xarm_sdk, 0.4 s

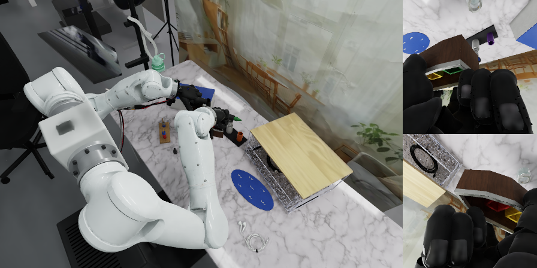R 439 -7 256, 3 35 -94, -100 0 -3, 56, tips -15 -104 198, 10 -167 200, 11 -119 114, 15 -111 103, 21 -115 96. L 437 97 249, -1 -44 -90, 100 0 -1, 56, tips -46 116 206, -35 183 204, -11 118 119, -7 114 105, 2 117 92. Camera 42 -428 964, 37 47 -80, 79 -61 0
right.set_servo_cartesian([438.5, -7.3, 256.5, -178.2, 20.5, -89.4])
right.set_gripper_position(518)
right.move_thumb(-15.3, -104.4, 197.7)
right.move_index(9.8, -167.5, 200.1)
right.move_middle(10.6, -119.1, 113.5)
right.move_ring(14.8, -110.9, 102.9)
right.move_little(20.8, -114.7, 96.1)
left.set_servo_cartesian([436.9, 97.5, 249.2, -179.4, 25.9, 90.2])
left.set_gripper_position(526)
left.move_thumb(-46.3, 115.9, 206.2)
left.move_index(-35.3, 183.2, 203.8)
left.move_middle(-11.2, 118.0, 118.9)
left.move_ring(-7.2, 114.4, 105.2)
left.move_little(1.9, 117.2, 92.1)

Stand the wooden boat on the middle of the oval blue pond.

right.set_servo_cartesian([438.4, -8.2, 255.9, -178.2, 20.5, -89.4])
right.set_gripper_position(113)
right.move_thumb(-15.4, -104.3, 197.7)
right.move_ring(14.7, -111.0, 102.8)
left.set_servo_cartesian([437.7, 98.6, 249.3, -179.4, 25.9, 90.3])
left.set_gripper_position(779)
left.move_thumb(-67.2, 102.6, 202.2)
left.move_index(-56.2, 204.4, 199.6)
left.move_little(1.9, 117.3, 92.0)
